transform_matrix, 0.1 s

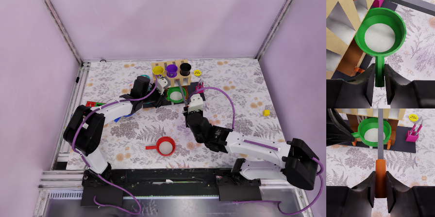R 260 -86 185, 93 20 -32, 23 -97 6, 18. L 367 22 129, 45 -74 -49, -85 -53 2, 16. Camera -180 15 967, 50 2 -86, 0 -100 -2
right matrix: 0.300 0.228 0.926 0.260 0.125 -0.972 0.199 -0.086 0.946 0.056 -0.320 0.185; gripper: 0.018
left matrix: 0.277 -0.849 0.451 0.367 -0.407 -0.529 -0.745 0.022 0.870 0.022 -0.492 0.129; gripper: 0.016

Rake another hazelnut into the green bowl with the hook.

right matrix: 0.304 0.241 0.922 0.259 0.134 -0.969 0.209 -0.084 0.943 0.060 -0.327 0.183; gripper: 0.000
left matrix: 0.277 -0.849 0.451 0.367 -0.408 -0.529 -0.745 0.022 0.870 0.022 -0.492 0.129; gripper: 0.000
